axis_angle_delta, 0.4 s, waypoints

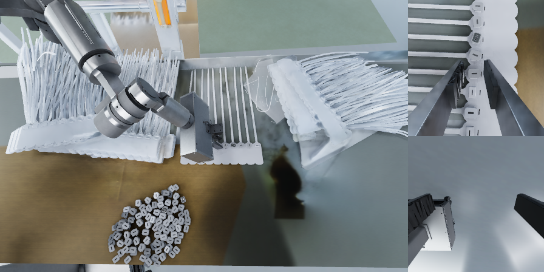R 416 -525 110, 1 0 -100, 0 -100 0, 96. L 663 192 31, 48 -14 -87, -27 -96 0, 23. Camera 555 -1 556, 13 40 -91, 94 -33 -1

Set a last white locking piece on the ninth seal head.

left position: -10.9 -8.4 1.3; rotation: -0.21 -0.48 -0.85 21.0; gripper: 2.2
